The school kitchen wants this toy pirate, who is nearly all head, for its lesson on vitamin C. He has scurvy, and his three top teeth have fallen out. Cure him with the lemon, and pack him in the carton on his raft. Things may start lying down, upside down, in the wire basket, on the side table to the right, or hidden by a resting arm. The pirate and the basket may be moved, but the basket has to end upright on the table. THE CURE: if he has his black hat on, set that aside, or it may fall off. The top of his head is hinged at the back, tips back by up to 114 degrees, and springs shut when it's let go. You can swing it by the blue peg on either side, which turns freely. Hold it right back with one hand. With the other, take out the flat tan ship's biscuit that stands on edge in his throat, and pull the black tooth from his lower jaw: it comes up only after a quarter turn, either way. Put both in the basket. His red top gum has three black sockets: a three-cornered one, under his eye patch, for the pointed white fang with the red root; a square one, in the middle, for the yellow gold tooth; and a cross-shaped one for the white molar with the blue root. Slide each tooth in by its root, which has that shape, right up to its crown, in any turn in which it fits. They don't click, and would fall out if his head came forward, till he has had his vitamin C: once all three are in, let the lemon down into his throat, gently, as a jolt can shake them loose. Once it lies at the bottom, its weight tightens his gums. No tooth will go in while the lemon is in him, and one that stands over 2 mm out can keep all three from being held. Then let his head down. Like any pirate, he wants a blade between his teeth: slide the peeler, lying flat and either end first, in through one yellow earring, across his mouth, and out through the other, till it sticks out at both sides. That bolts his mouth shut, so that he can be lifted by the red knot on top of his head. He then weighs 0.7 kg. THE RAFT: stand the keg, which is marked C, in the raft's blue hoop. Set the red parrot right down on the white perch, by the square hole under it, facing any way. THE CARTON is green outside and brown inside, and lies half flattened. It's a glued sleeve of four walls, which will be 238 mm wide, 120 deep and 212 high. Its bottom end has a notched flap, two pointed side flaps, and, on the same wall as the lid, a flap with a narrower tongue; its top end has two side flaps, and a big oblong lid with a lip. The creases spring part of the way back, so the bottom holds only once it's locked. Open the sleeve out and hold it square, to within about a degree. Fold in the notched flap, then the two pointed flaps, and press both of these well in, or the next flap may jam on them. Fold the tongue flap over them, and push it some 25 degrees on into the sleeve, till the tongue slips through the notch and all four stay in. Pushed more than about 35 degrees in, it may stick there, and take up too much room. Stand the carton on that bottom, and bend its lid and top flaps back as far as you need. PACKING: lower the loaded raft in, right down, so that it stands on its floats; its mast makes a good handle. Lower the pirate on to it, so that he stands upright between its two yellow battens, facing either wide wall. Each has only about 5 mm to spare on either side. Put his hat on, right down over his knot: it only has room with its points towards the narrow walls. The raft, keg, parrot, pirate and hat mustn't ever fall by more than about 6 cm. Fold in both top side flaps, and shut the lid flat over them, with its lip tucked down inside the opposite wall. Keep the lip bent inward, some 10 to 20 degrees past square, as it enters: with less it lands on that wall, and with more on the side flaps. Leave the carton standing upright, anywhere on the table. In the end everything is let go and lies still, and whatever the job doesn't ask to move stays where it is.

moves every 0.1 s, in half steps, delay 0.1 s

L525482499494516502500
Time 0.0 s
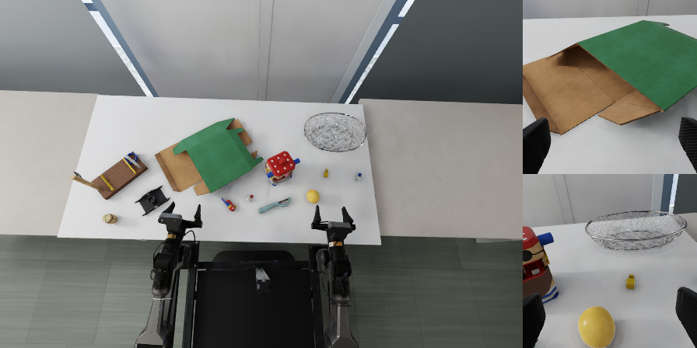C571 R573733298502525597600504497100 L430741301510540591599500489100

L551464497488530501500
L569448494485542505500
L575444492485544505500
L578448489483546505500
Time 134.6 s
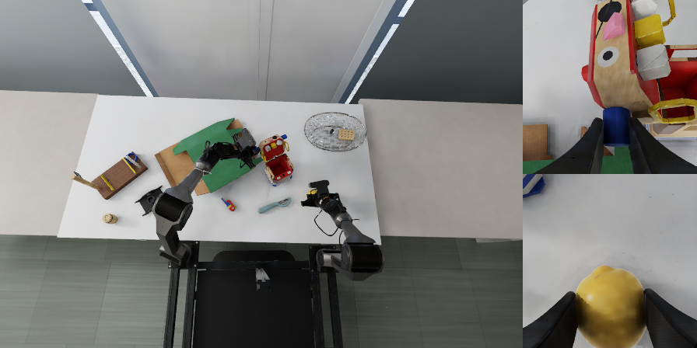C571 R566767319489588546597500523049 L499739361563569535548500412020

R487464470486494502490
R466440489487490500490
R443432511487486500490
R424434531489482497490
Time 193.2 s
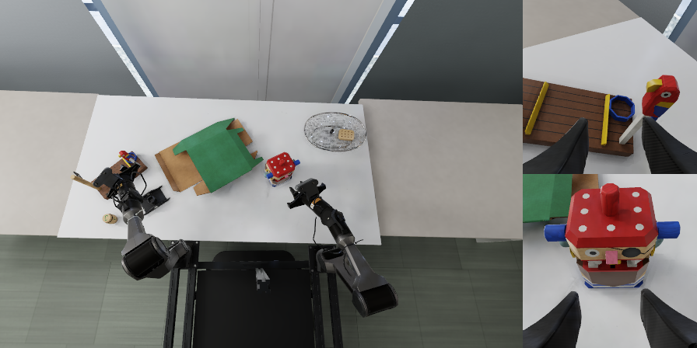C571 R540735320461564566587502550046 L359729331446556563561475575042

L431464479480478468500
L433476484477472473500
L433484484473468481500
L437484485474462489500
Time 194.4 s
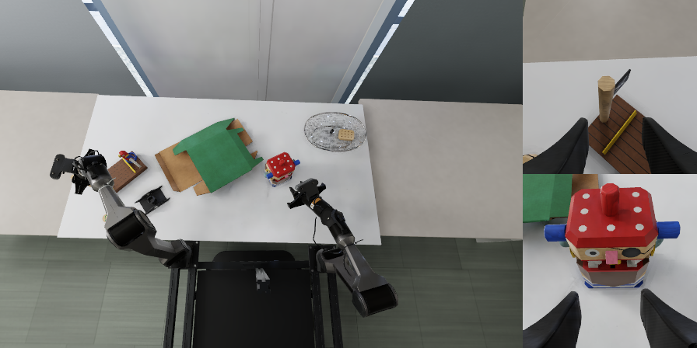C571 R540735320461564566587502550046 L333720324432573508508496600042

L482504501497492505500
L484506501497494505500
L484504501497494503500
L484504501497494503500
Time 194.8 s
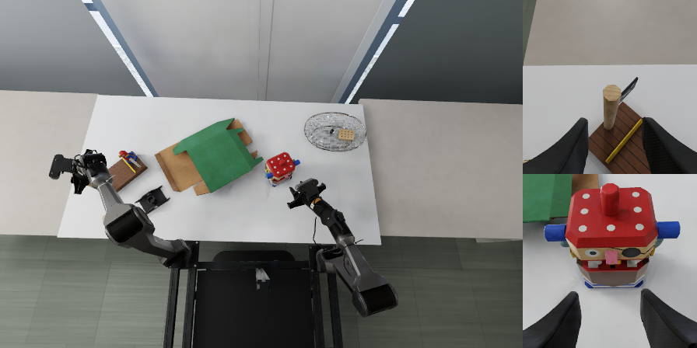C571 R540735320461564566587502550046 L330721324431572504504498600042

L482504501497494503500
L488502501
L494498502
L496496501
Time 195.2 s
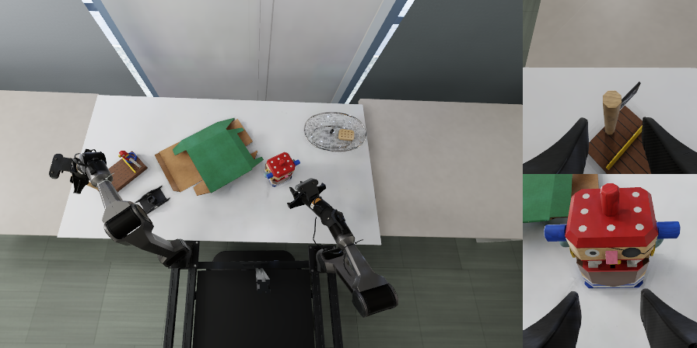C571 R540735320461564566587502550046 L328723324431572502502499600042

L498494501
L499494502
L499496502
L498496501
L498496501
L499496502
L499496502
L499496502
L498496501
L498496501
L498496501
hold
L485510500
L475520501
L471522502
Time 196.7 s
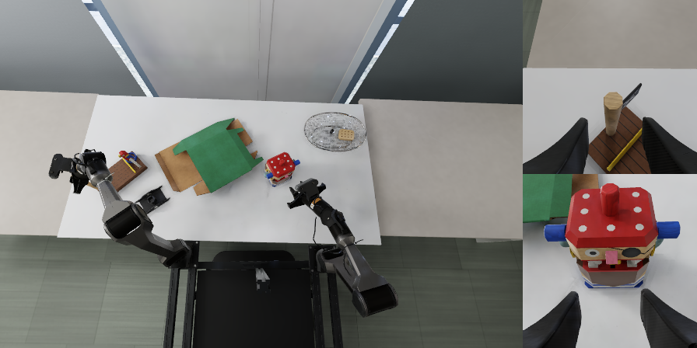C571 R540735320461564566587502550046 L327724324431572501502500600042

L472518504
L476514505
L478510504
L481508506
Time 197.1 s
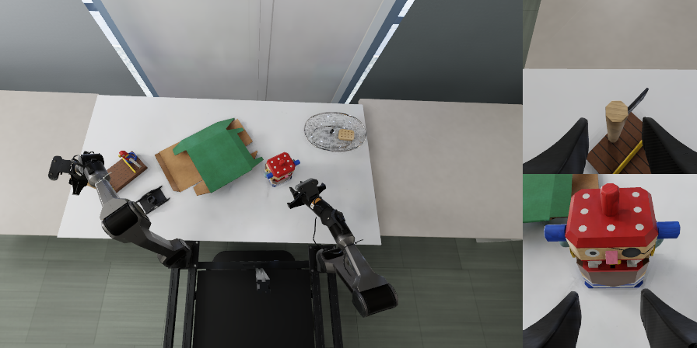C571 R540735320461564566587502550046 L324728324431572501501500600042

L485504505
L485504505
L485504505
L483506505
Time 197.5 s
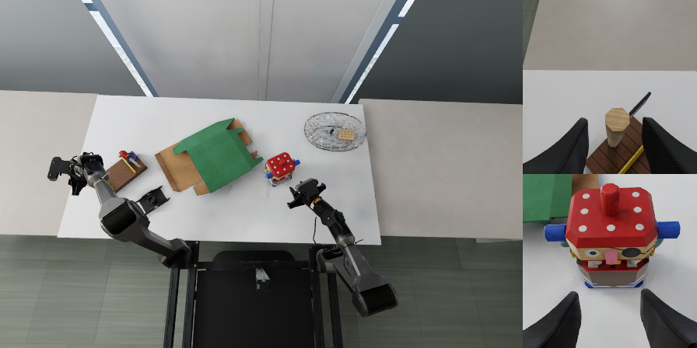C571 R540735320461564566587502550046 L322729324431572501501500600042

L485504506
L489500505503500503460
L493496504503500503460
L495494504503500503473
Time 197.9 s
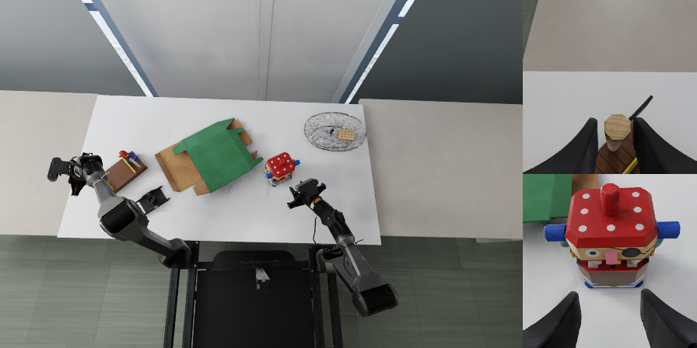C571 R540735320461564566587502550046 L321731324431572500501500600017

L495496504502500501485
L495496504502500501485
L495494504503500503485
L495494504
L495496506
L495496506
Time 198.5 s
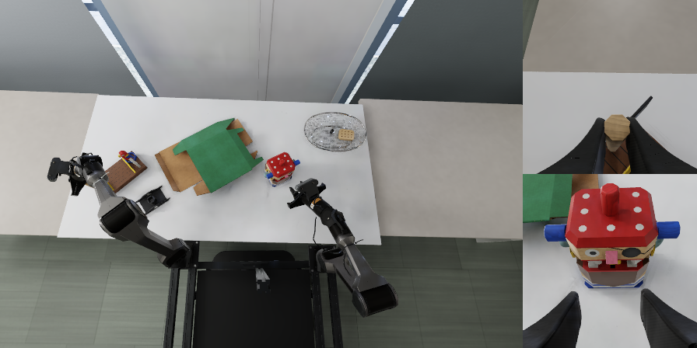C571 R540735320461564566587502550046 L321730324430572500500500600017

L497496505
L497496505
L497496505
L497496505
L497496505
L497496505
L497496503
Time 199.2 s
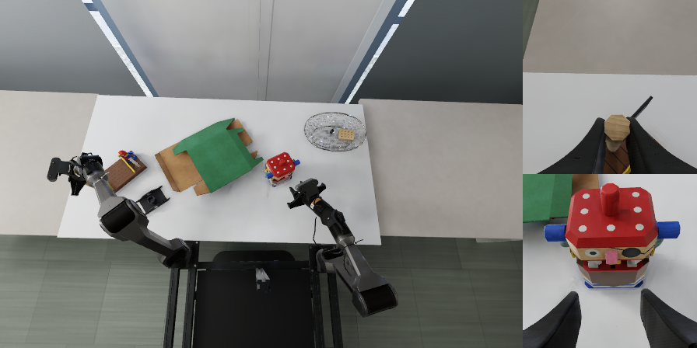C571 R540735320461564566587502550046 L320730324430571501501499600017

hold
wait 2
L499480502500504500490
L497464503500506500490
L487464512500522500490
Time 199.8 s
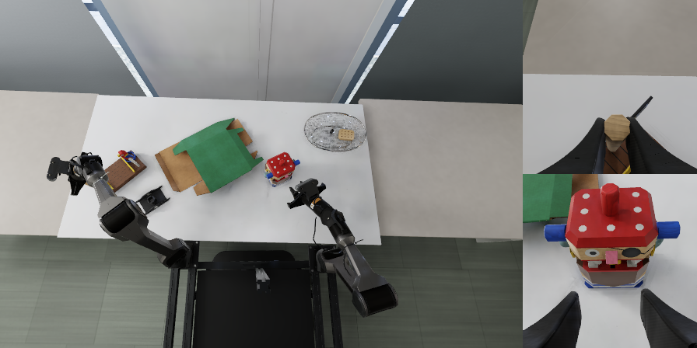C571 R540735320461564566587502550046 L320728325430571503504500600017

L479472521500534500490
L475480528501544502490
L475482536501550504490
L476484540501552504490
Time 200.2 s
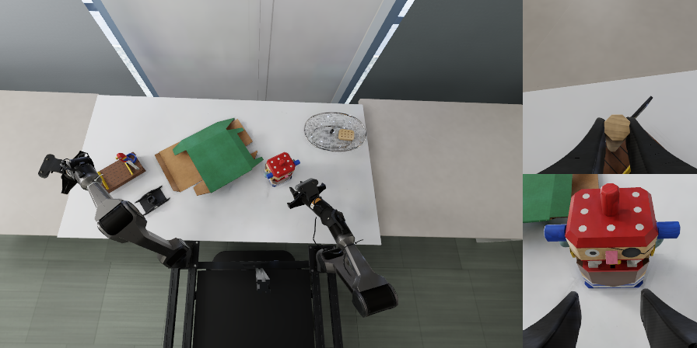C571 R540735320461564566587502550046 L316727328432572515523501597017

L478484544503552503490
L480488546502550501490
L485492546502550501490
L489492547501550502490
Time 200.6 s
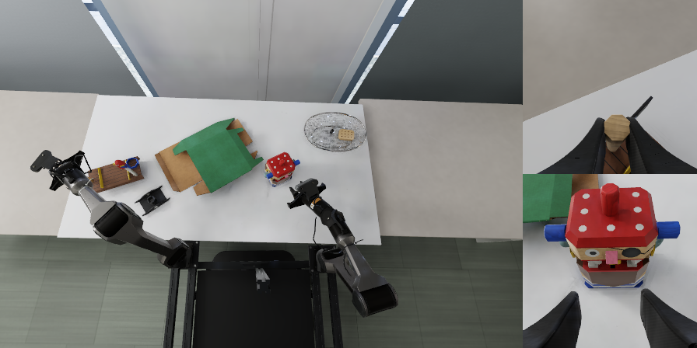C571 R540735320461564566587502550046 L312727334439572534549501587017

L489490549503550503490
L493488548503550503490
L497490547502550501490
L505492544502552499490
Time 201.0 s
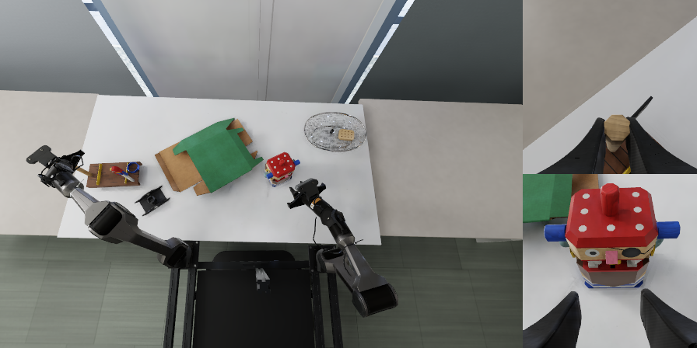C571 R540735320461564566587502550046 L310726341450571549571502570017

L509494545502552499490
L513494544502552499490
L515494544502552499490
L519494542501550498490
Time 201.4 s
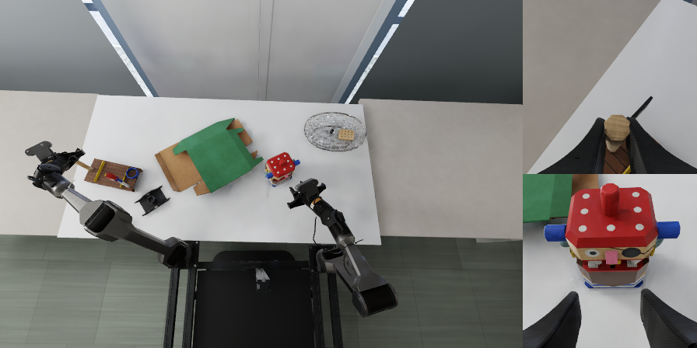C571 R540735320461564566587502550046 L310727348467572562589502545017

L522494537501546498490
L521492529501536498490
L518498520503524497490
L514502513503514497490
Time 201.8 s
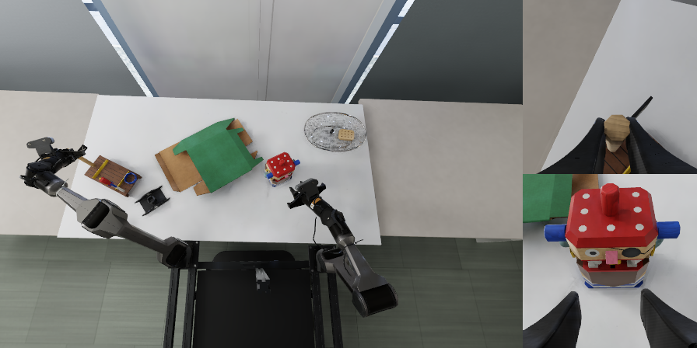C571 R540735320461564566587502550046 L312728352478572566596502529017

L511506509504510499490
L511508507504508499490
L511508507506506498490
L508504506505504496530
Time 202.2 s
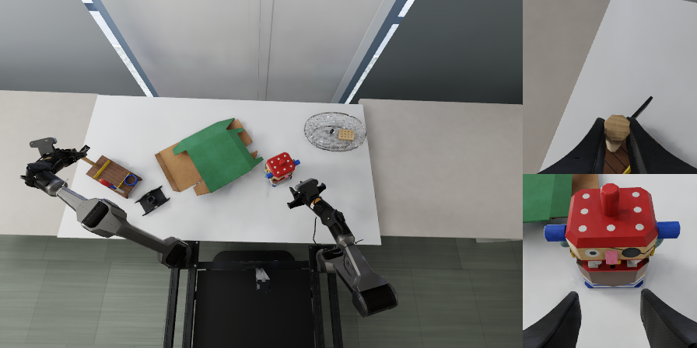C571 R540735320461564566587502550046 L312730353481572566597502526017

L506498507503504497530
L506496507504504499523
L508498506504504499505
L509500503
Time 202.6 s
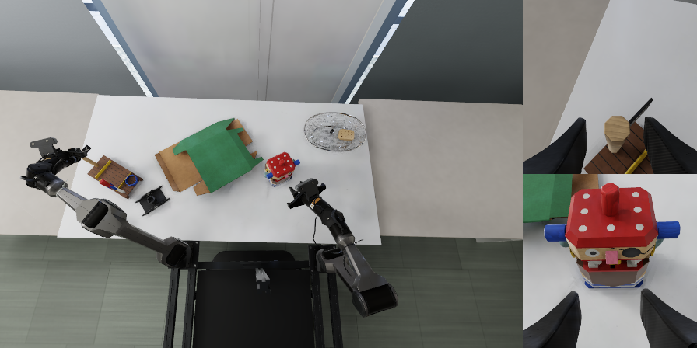C571 R540735320461564566587502550046 L312730353481572567597502526045

L507500504
L507498504
L506496505
L506496505
L506496505
L506496505
L506496505
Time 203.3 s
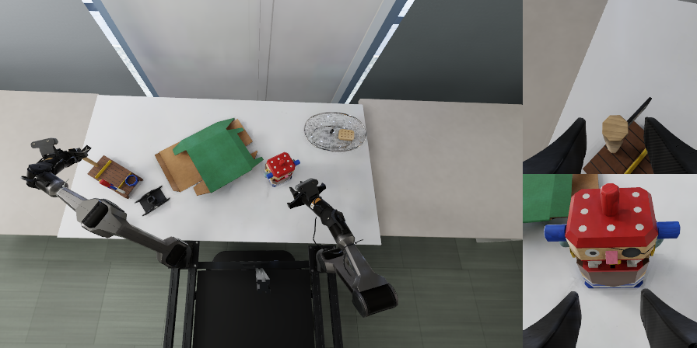C571 R540735320461564566587502550046 L312730353482571567597501525045

L505496503
L504498501
hold
hold
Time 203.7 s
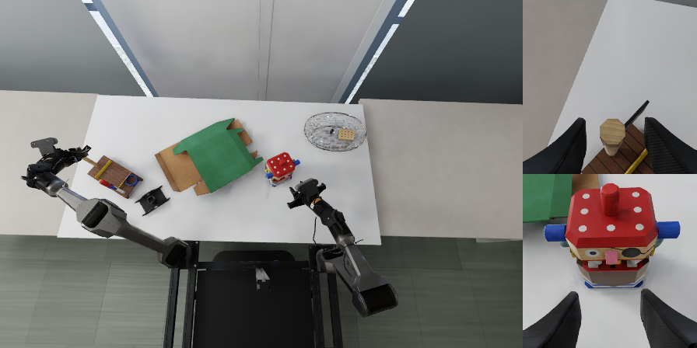C571 R540735320461564566587502550046 L313730353482571568597501525045

hold
hold
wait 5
L508468483
L512440469499498498500
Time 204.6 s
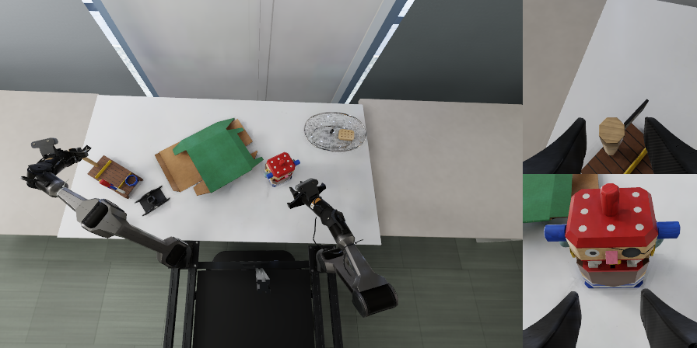C571 R540735320461564566587502550046 L313729353483571568597500524045

L526438448496486495500
L535450435496474493500
L532472445494474493500
L532492445496468495521
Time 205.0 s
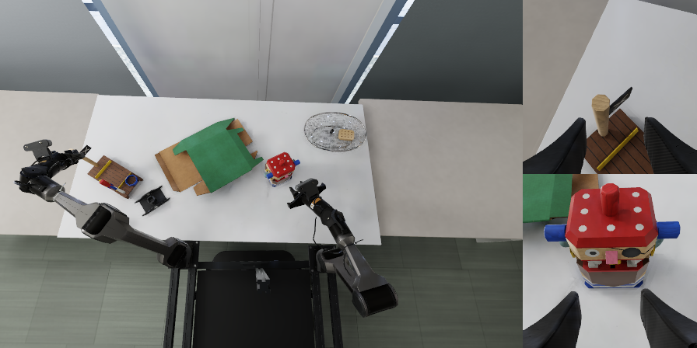C571 R540735320461564566587502550046 L319719344480572566595497532045

L534502440497462497521
L528504448498468501511
L528500448502466506500
L534496444503464510500
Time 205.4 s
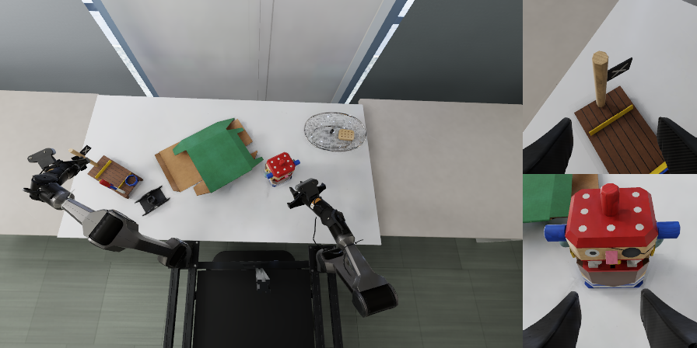C571 R540735320461564566587502550046 L325719334470574560587496549066

L529496452503468510500
L532494453506468513500
L539494447509466516500
L531496455508472514500
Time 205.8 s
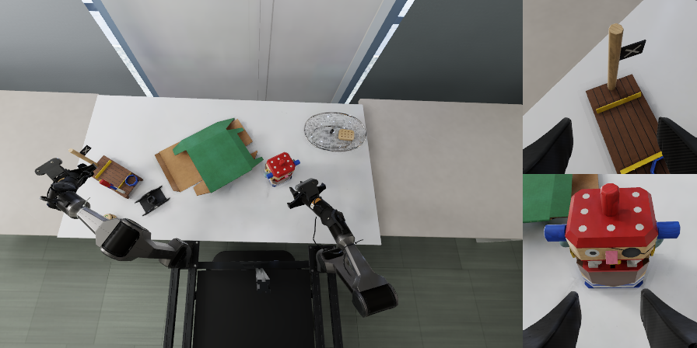C571 R540735320461564566587502550046 L333719324455571555576499565066

L532494453511472517500
L535494448517470522500
L527496459514476519500
L526498455516480525500
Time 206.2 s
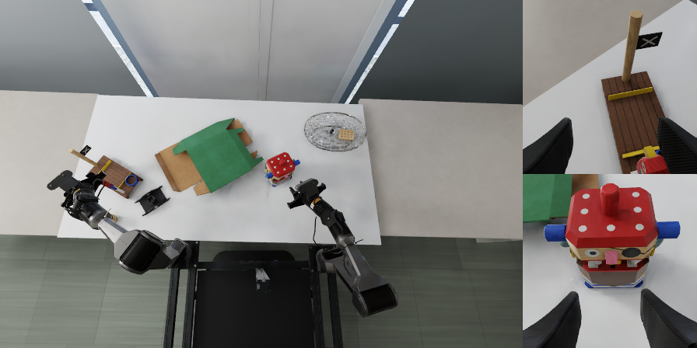C571 R540735320461564566587502550046 L340719315441563551565500576066

L531500449517480528500
L525500459514484525500
L523510458512486528500
L524518453509486531500
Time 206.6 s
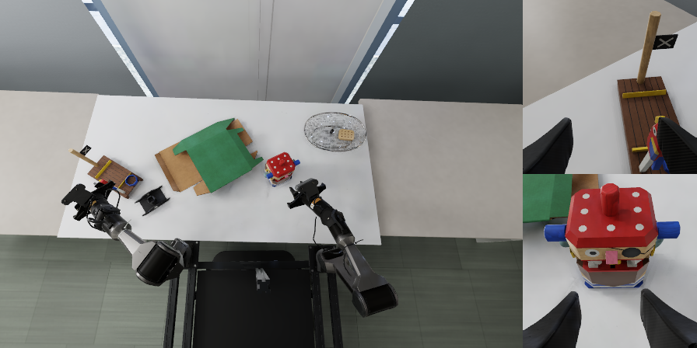C571 R540735320461564566587502550046 L345721307429551548557501582066

L523524451507488531500
L520534454509486524500
L515544460513486515500
L513552459514484511500
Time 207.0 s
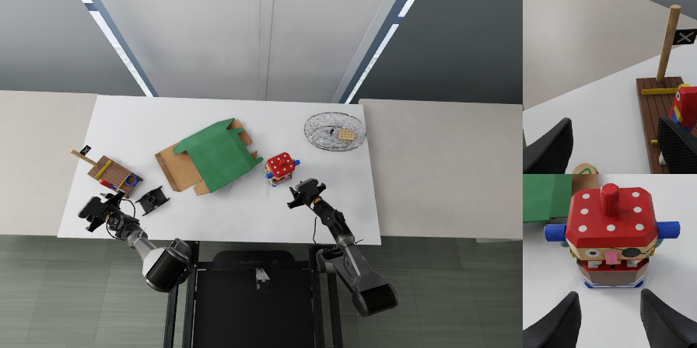C571 R540735320461564566587502550046 L349729297419541542548505588066

L507536475511488507500
L500544479507490502500
L496558478503488497500
L498574473502486493500
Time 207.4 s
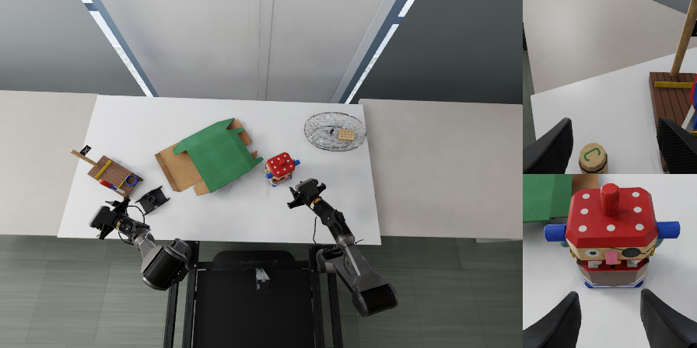C571 R540735320461564566587502550046 L351739292416539537541501591066

L498556480500490494500
L493554483500492494500
L490558486500492492500
L490562488499492490500
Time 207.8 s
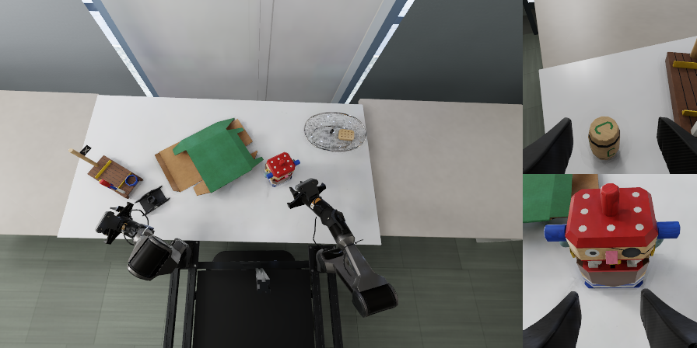C571 R540735320461564566587502550046 L350748288416544531535501594066

L493552492500494492500
L489540497498496494500
L486532502
L483524507
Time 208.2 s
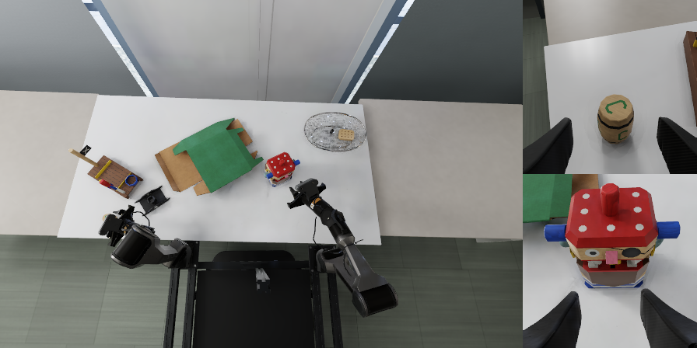C571 R540735320461564566587502550046 L349757286417549527531501595066

L482516510502502499500
L481510512
L481510514
L483510513502502501500
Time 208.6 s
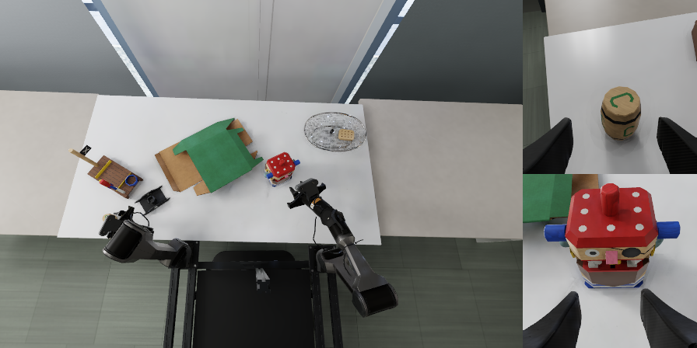C571 R540735320461564566587502550046 L348759285418550526531501595066

L483510511
L486506510
L489502512
L491498511
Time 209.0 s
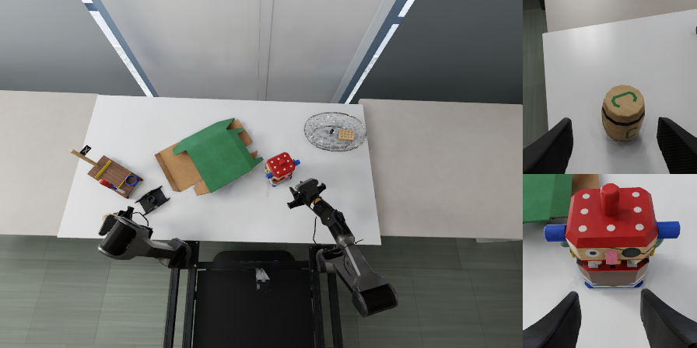C571 R540735320461564566587502550046 L346761286418551526531501595066

L493498511
L493498511
L493498511
L493498511
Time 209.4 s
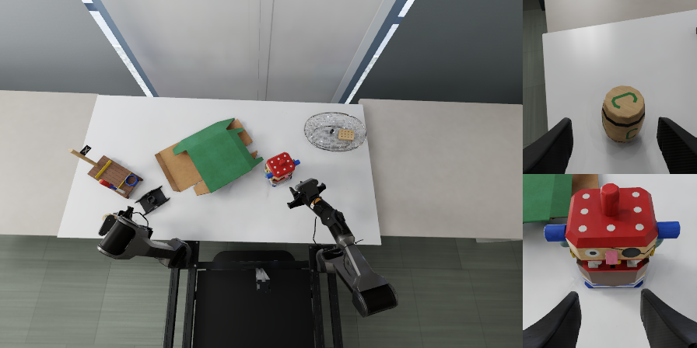C571 R540735320461564566587502550046 L346761286418551526531501595066

L493496512
L493496512
L495498510
L496498507
L496498507
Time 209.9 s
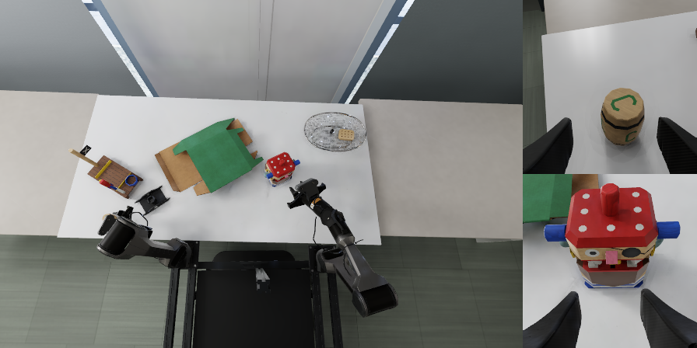C571 R540735320461564566587502550046 L346761286418550526531500595066

L498498509
L498498507
L496498507
L496498507
L496498507
L498498507
L498498507
L498498507
L498500507
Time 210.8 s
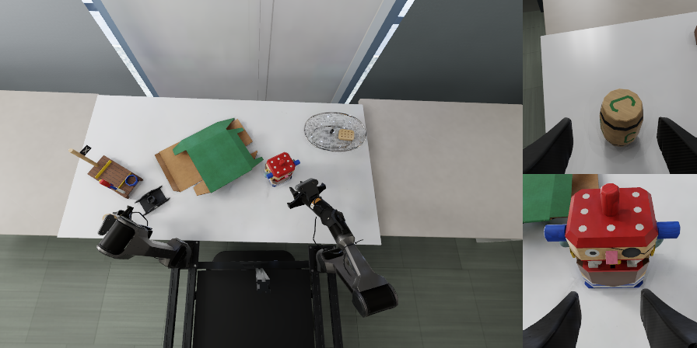C571 R540735320461564566587502550046 L346761286418550527531500595066

L498500507
L497500505
L497498505
L497498505
L503506510
L506512515
L494518516
L481520514
L480512510
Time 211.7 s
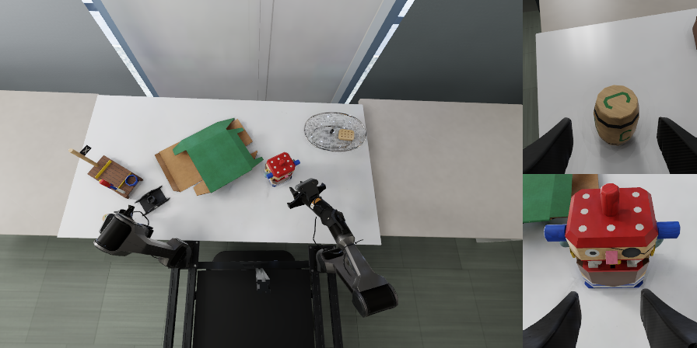C571 R540735320461564566587502550046 L345764288418550527531500595066

L478508511
L480510510
L482510510
L486506508
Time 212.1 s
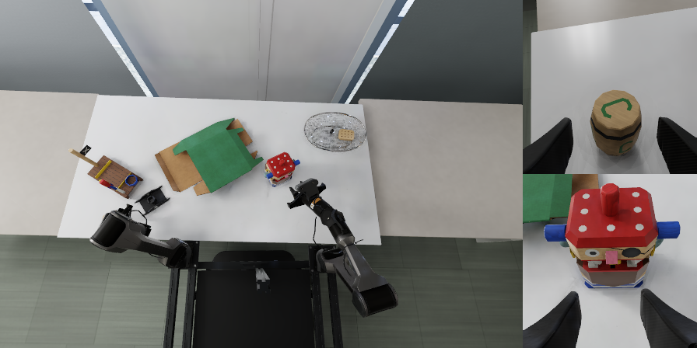C571 R540735320461564566587502550046 L342765289418550527531500595066

L486506508
L485506506
L483508507
L486506508
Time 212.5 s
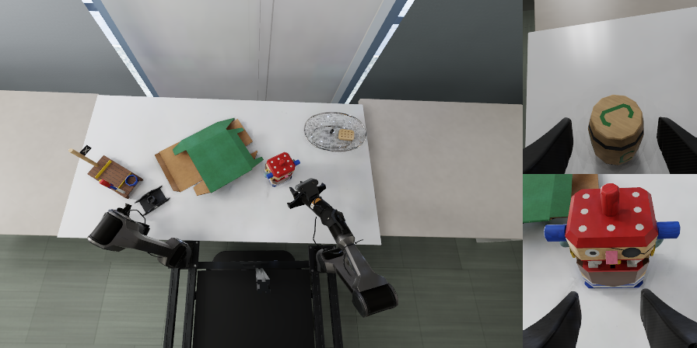C571 R540735320461564566587502550046 L340767290418550527531500595066

L490504507500500500494
L493502506500500500494
L497502503500500500488
L501504502500500500488
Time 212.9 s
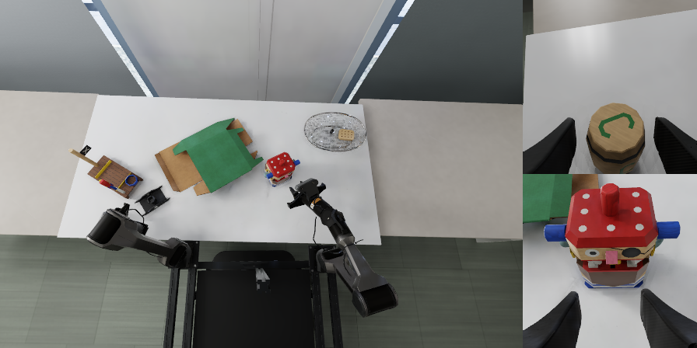C571 R540735320461564566587502550046 L338767290417549527531500595054

L501504502500500500488
L501504502500500500488
L500502500500500500488
L500500500500500500488
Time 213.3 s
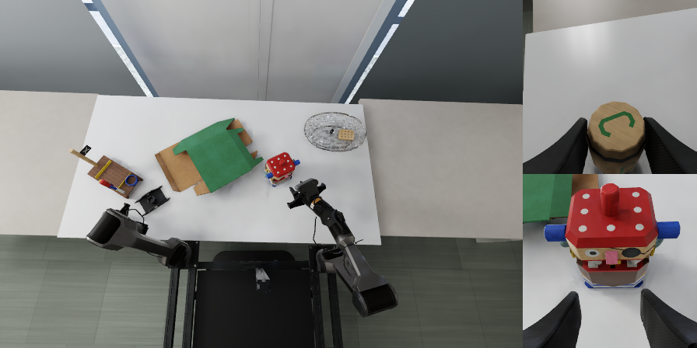C571 R540735320461564566587502550046 L338767290417550527531500595042

L500500500500500500488
L501500502500500500494
L501500502500500500494
L501500502500500500494
